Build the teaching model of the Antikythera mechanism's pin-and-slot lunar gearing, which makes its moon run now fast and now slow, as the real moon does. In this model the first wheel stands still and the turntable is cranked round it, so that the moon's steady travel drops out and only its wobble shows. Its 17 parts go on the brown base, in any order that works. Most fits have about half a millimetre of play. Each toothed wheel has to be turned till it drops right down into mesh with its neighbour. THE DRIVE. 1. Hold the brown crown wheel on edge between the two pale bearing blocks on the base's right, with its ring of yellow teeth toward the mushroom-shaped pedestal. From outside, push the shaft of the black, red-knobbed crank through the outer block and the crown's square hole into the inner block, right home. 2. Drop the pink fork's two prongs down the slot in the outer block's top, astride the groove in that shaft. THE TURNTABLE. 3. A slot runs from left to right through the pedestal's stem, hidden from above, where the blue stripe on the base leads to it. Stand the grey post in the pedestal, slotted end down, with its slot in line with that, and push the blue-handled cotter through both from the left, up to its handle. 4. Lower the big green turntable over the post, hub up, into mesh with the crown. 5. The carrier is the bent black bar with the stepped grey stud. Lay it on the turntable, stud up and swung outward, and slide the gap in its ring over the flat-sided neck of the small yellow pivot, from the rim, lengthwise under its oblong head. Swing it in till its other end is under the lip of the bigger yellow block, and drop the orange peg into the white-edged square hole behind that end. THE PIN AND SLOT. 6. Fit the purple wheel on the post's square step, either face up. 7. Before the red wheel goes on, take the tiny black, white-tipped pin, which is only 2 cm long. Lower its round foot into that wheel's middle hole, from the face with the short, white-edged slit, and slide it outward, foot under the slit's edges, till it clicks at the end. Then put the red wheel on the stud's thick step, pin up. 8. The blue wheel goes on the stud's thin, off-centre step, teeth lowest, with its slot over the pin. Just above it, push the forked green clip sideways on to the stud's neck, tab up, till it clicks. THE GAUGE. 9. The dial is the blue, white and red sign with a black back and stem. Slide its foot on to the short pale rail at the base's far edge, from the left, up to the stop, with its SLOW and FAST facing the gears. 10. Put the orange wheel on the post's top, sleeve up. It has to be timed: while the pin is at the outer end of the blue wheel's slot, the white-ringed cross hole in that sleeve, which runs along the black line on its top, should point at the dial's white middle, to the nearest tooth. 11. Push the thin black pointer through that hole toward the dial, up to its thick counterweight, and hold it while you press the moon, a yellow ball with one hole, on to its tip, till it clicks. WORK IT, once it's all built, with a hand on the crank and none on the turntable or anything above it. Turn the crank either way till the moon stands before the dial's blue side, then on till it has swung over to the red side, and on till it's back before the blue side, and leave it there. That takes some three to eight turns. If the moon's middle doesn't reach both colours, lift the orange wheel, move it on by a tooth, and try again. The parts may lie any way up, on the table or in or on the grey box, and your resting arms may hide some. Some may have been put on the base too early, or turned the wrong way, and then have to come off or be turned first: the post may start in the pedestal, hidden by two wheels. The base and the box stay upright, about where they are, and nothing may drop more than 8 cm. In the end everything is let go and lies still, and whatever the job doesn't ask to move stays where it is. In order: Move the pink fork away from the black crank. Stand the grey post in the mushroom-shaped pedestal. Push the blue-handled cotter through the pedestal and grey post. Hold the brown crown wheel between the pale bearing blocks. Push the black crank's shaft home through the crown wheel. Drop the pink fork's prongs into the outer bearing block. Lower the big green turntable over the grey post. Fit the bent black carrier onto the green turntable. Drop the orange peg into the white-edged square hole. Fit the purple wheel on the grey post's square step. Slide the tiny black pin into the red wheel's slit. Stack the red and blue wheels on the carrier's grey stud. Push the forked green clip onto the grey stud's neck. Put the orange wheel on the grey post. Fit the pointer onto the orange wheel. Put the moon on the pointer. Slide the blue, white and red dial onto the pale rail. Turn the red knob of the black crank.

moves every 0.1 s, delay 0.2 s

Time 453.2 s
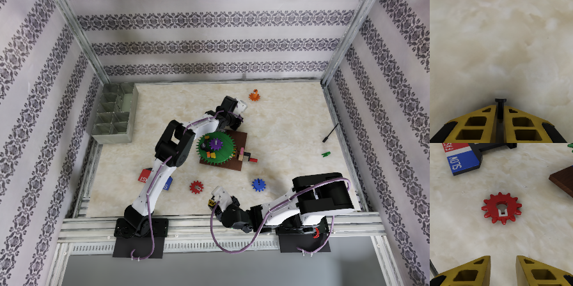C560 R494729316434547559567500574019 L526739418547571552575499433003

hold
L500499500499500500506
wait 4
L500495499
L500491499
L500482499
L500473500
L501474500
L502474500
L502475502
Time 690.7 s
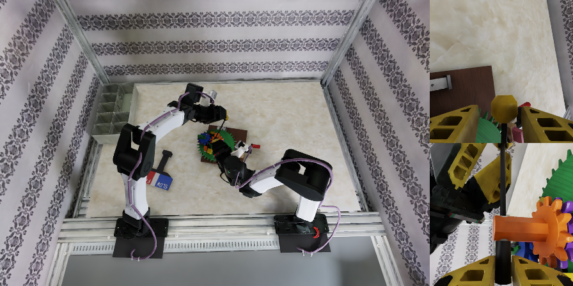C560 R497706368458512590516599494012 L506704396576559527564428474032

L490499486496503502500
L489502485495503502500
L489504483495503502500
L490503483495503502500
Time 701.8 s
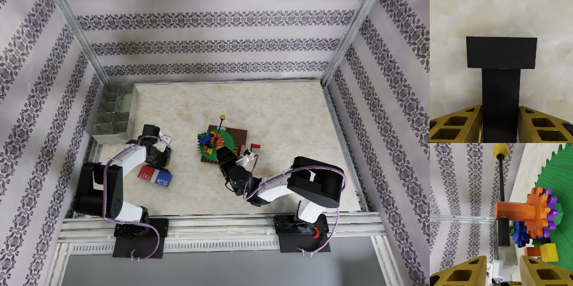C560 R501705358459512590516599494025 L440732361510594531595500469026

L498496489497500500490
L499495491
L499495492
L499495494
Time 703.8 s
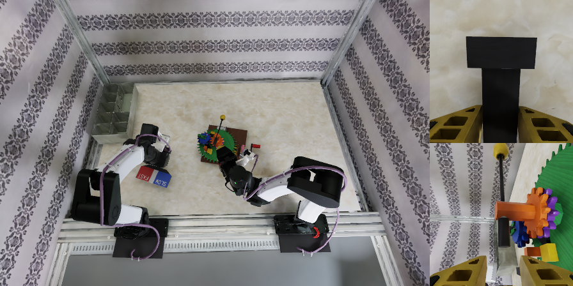C560 R501705358459512590516599494025 L439730358510595529596499472026

L485501497492472493490
L486501496492472493490
L486503495491472493490
L485505493490471493490
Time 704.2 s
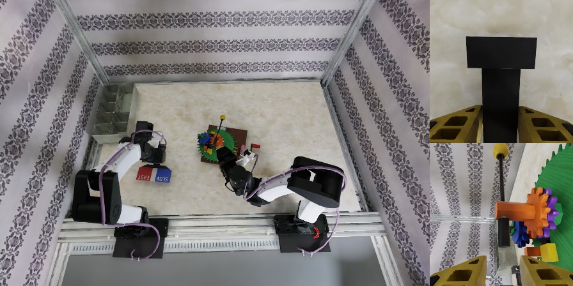C560 R501705358459512590516599494025 L435728360509595530600492495026

L485505492490471493490
L485506492490471492490
L485508491489471492490
L486508491489471492490
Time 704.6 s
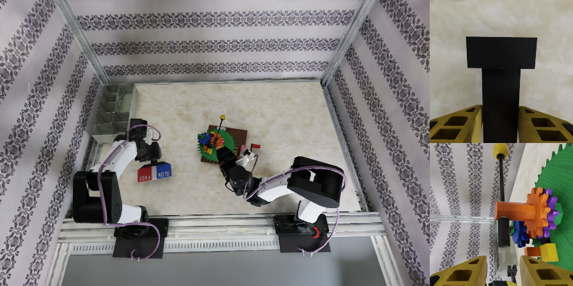C560 R501705358459512590516599494025 L431726360508595530597485521026

L486508492489471492490
L487508491489471492490
L486509491489471493490
L486509490489471493490
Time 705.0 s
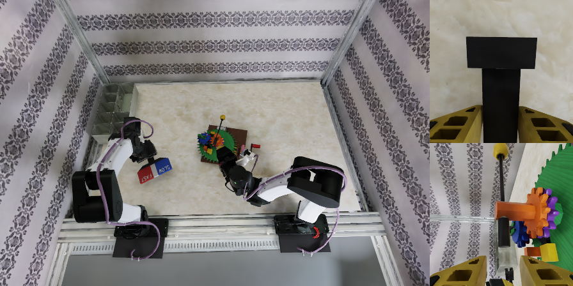C560 R501705358459512590516599494025 L426725360507596528586480546026

L486510490489471492490
L486509490490471492490
L487509490490471492490
L488510489489471492490
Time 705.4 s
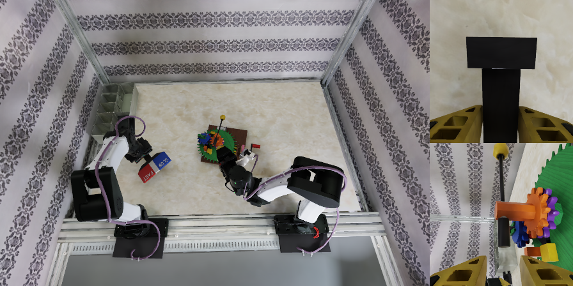C560 R501705358459512590516599494025 L422724360506596527570476568026

R490499493501492496505 L488510490489471492490
R480497486501485493505 L487510489489471492490
R471491478501478491500 L487510488490471492490
R467484473502475491500 L487510488490471492490
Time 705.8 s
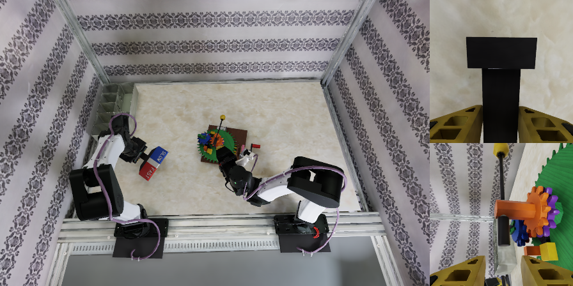C560 R499705357455513588519598495029 L418724360506596526548474584026

R462483474503474492500 L488511488489472492490
R458489475503474492500 L489511489489472492490
R467497481502480492500 L493511489490478493490
R465502485502482493500 L494511488491480494490
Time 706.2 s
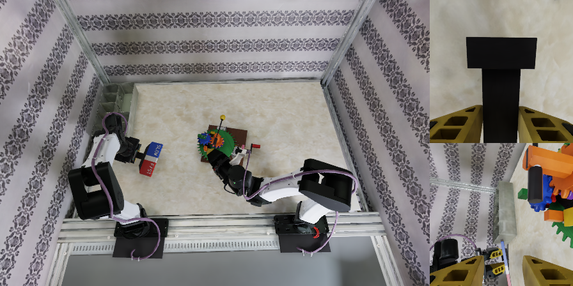C560 R488699350436514575525597503029 L413723359506597525523474594026

R462505488502483494500 L494511487491481494490
R456507490503483494500 L493511488491480494490
R454513493503483494500 L492511488490480494490
R454517496503484495500 L493511488490480493490
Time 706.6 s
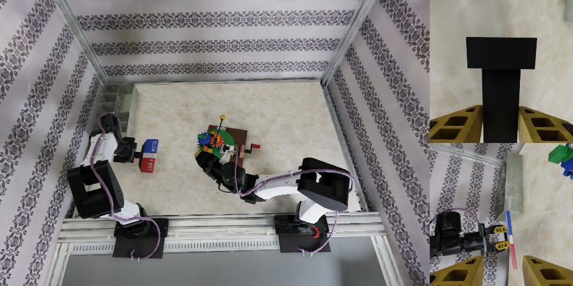C560 R477698347425515564528595510029 L411723358506597524506475597026

R454519499503485496500 L493512487490480493490
R469514500502489497500 L496512487491484494490
R471513500502490499500 L497512487491484494490
R468515501503490499500 L496512488491484494490
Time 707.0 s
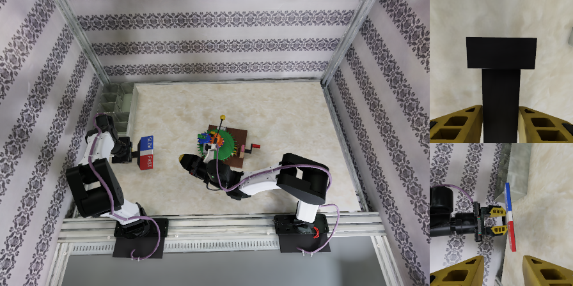C560 R462703345417518553531593517029 L408723358506597524489477597026

R460522502503489499500 L494511487490482494490
R472519502502491499500 L496511488490485495490
R475517503502492500500 L496511487491485494490
R476514505503493501500 L496512486491485494490
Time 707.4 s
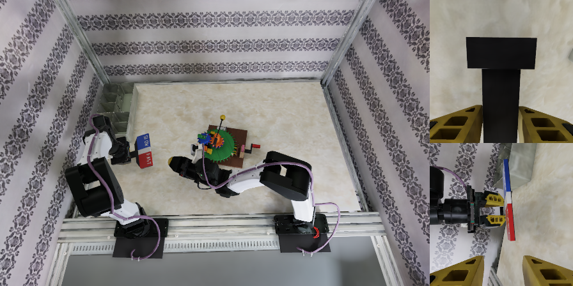C560 R452709344413521544533592521029 L406723358506597523475479595026

R474516507503494501500 L495512486490485494490
R479517509502496501500 L497512487490487495490
R483513511 L499512488491490495490
R485508512501499502500 L499512487492491496490
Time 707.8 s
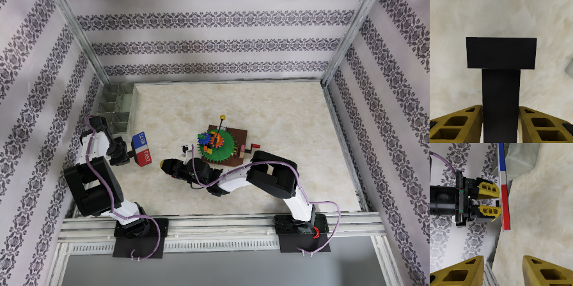C560 R444713344410521539532591525029 L404723357506597523464481591026

R490506512 L500512487492493496490
R493507512 L501512488492494496490
R495510512 L502512488492496496490
R494511512 L502512488492496496490
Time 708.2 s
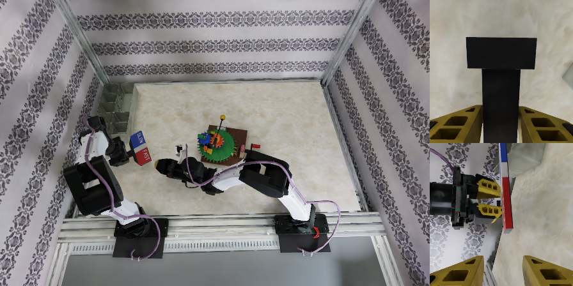C560 R439713345409519537530592526029 L403723357505597523460481590026

R494512512 L502512488492497496490
R494513512 L502510489493497497490
R496514512 L502506492495498498490
R499515511 L502503495497499499490
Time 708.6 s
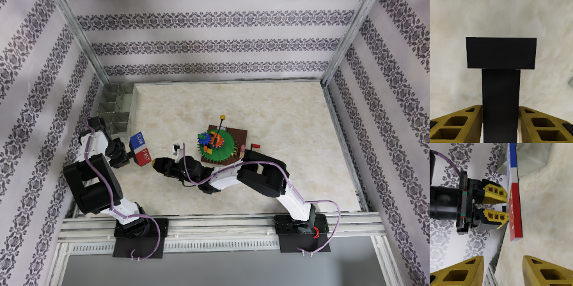C560 R436712346409517537529592527029 L404725355507598518457486589026

R501515510 L501502497
R502514509 L500502498
R503513509
R503513509
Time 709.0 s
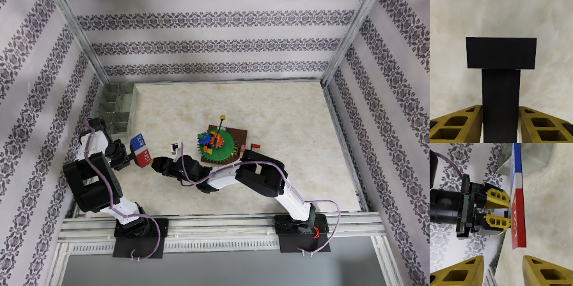C560 R435713346409518537529592526029 L404726354508598516456489589026

R502513509
R502511508
R501505504
hold
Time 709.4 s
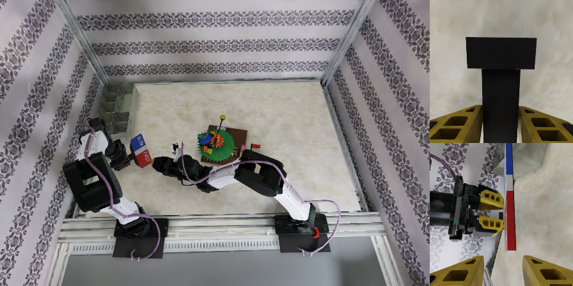C560 R436716348410520538531592525029 L404726354508598516456489589026

R499495500
R499496499
R499496500
R499495500
R499496500
R499496500
R499497500
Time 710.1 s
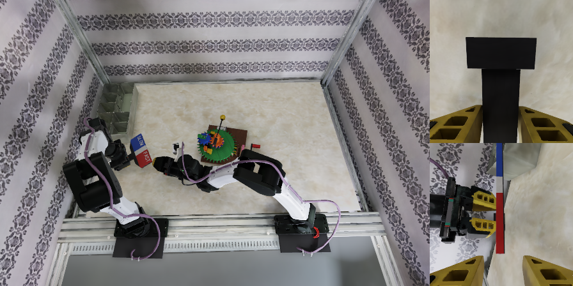C560 R436717349410520538531592525029 L404726354508598516456489589026

hold
hold
hold
hold
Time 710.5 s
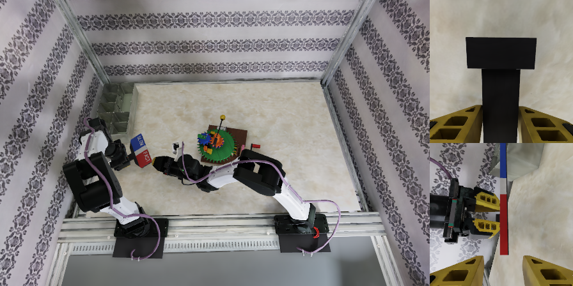C560 R436716349410519538530592526029 L404726354508598516456489589026

R495502498500499500500
R490504497499498500500
R490506497
R490510497
R492512499499499498500
R491512500499499498500
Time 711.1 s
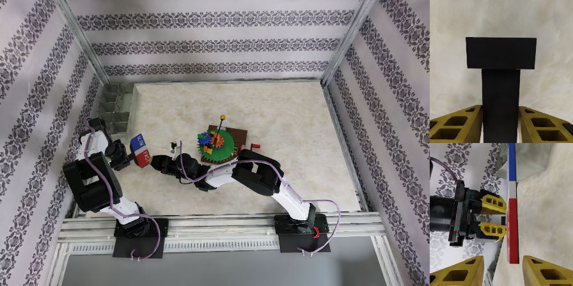C560 R433715349409517538528592526029 L404726354508598516456489589026

R493512500498499497500
R493512500498499497500
R493512500498499497500
R493512500498499497500
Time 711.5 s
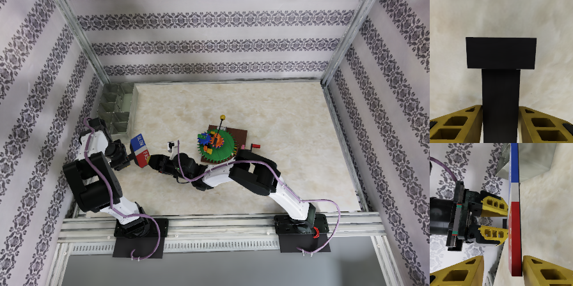C560 R430715350409516537527592527029 L404726354508598516456489589026

R495511498498499496500
R498511497498499496500
R499511497498499496500
R500511497498499497500
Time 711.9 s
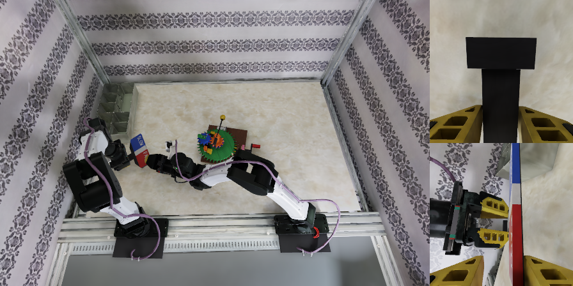C560 R428715351408516537527592527029 L404726354508598516456489589026

R500510496498499497500
R500510496498499497500
R500510497498499497500
R500509498499500497500
R501508499
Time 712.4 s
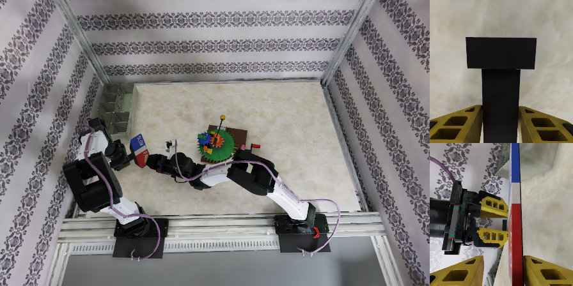C560 R428716351408517536527592527029 L404726354508598516456489589026

R500505500
hold
hold
hold
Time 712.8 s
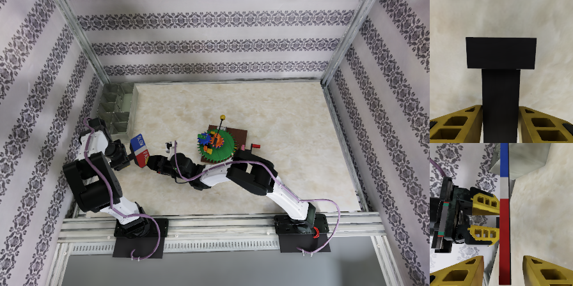C560 R429718350409519536529592526029 L404726354508598516456489589026

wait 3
R501499500500500500494
R500499500500500500494
R500499500500500500487
R500499500500500500487
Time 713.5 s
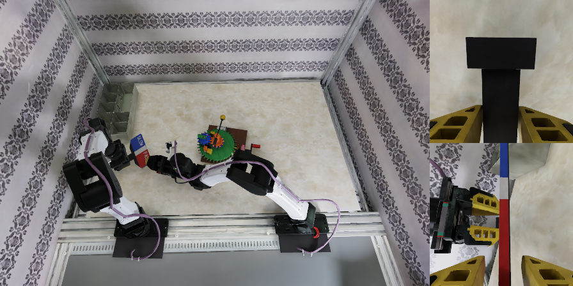C560 R428718350409519536529592526024 L404726354508598516456489589026

R500499500500500500491
hold
hold
hold
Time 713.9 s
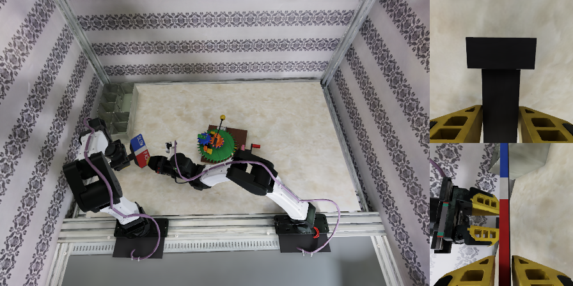C560 R429718350409519536529592526012 L404726354508598516456489589026

hold
R500499500500500500495
R500499500500500500495
R500499500500500500495
R500499500500500500495
R500499500500500500495
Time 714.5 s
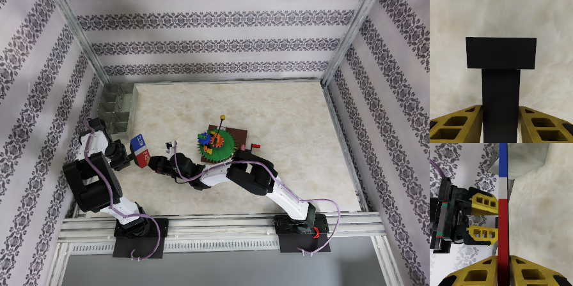C560 R429718350409519536530592526008 L404726354508598516456489589026

R500498500500500501504
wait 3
L500500500500500500516
L500500500500500500516
L500500500500500500512
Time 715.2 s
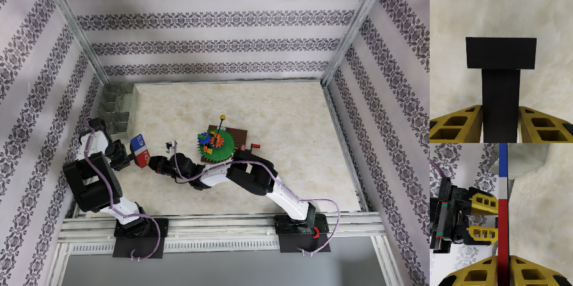C560 R429718350409519536530592526008 L404726354508598516456489589029

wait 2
R500498500
R500498500 L500493497
L501485495499501500500
L500474492
L499462491
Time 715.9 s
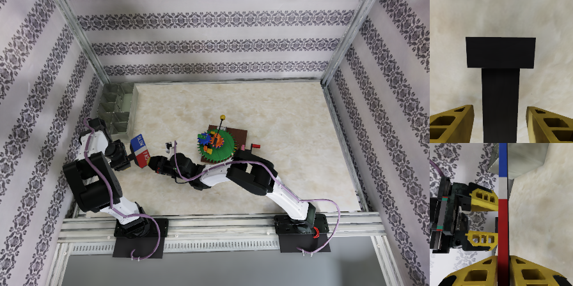C560 R429719350409520536530592526008 L404726354509598516456490589040

L496455495
L494454497503500501500
L497467495
L499478494
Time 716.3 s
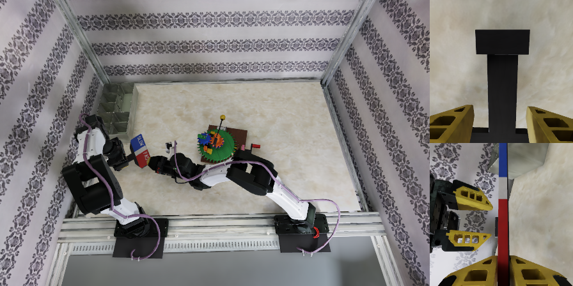C560 R429718350409519536530592526008 L403718353509598515457490590040

L500484494
L499485496
L498485498
L498485499503499501500
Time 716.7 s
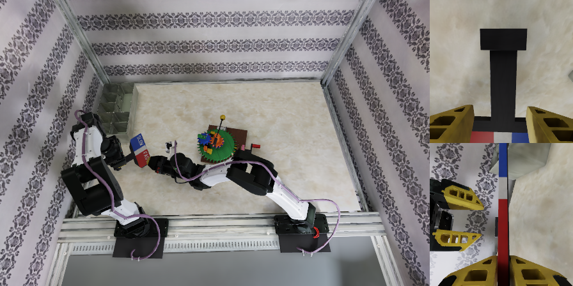C560 R428718351409518536529592526008 L403716352509599514458491590040

L498486500503499501500
L499490500
L500496500
hold
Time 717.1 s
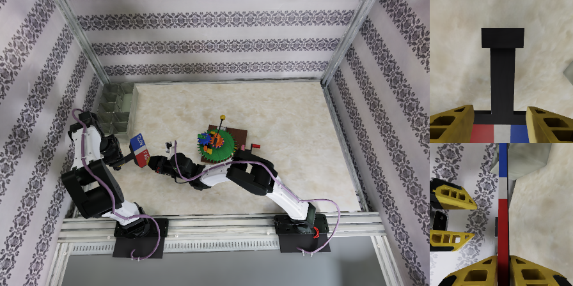C560 R428718351409518536529592526008 L403713352508598516457489590040

hold
hold
hold
R503499508505498494500 L504499507501508499540
R506496516510496488500 L508497513503515498540
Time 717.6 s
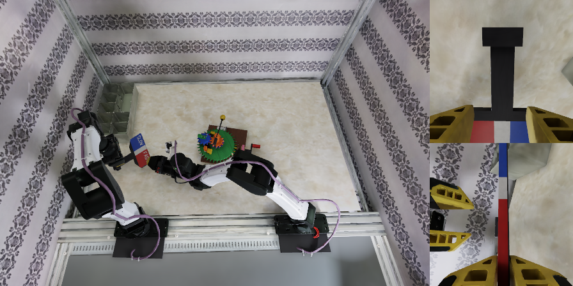C560 R428718351409518536529592526008 L403712352508598516457489590040

R510490524514495483500 L511495521504522497529
R514479534517495481500 L513497525504526497510
R516462537518494482500 L516500527504529496505
R521458536519493480500 L518500527504530496500
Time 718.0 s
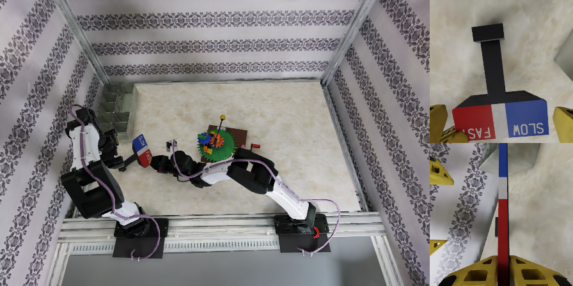C560 R430721355410526534538586534008 L403709356510597520470484594089

R525456531518491480500 L519500527505530496500
R526456526518490480500 L520500526505530496500
R518463514513491486500 L517503518503522497500
R520462512513490486500 L517503518503522497500
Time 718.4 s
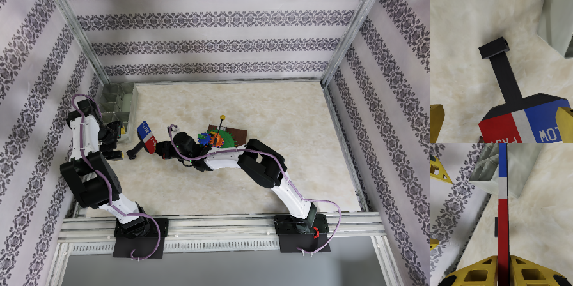C560 R437713368414537537551571549008 L406707365518596522497478597089

R524462513513488485500 L518503520504523496500
R520464511510490488500 L516504518503519497500
R525457516512490489500 L518505520504521497500
R529455516513488488500 L519504521505523497500
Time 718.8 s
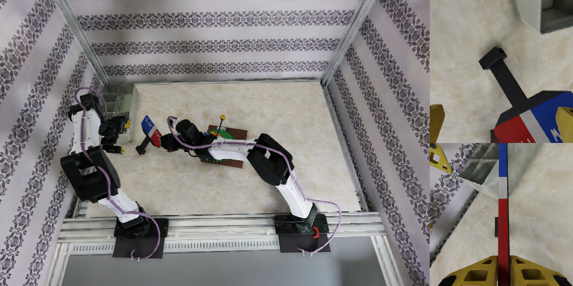C560 R444709374418546534557556560008 L409706370523594523517473595089

R523460509510489490500 L516504519504519497500
R527459511511488489500 L518505520505521496500
R530460511512486488500 L520505520505523496500
R535461514513484485500 L523505525507527496500
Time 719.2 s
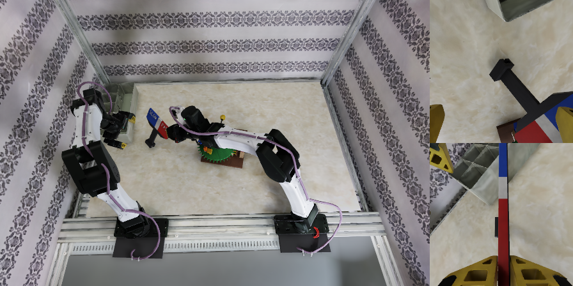C560 R450705380420551533557546568008 L411705375527593524531468590089

R540460517513483485500 L525505526508528496500
R541463518513481485500 L526506525509529496500
R541470515512479485500 L527506525509529496500
R540480513510477484500 L527506524510529496500
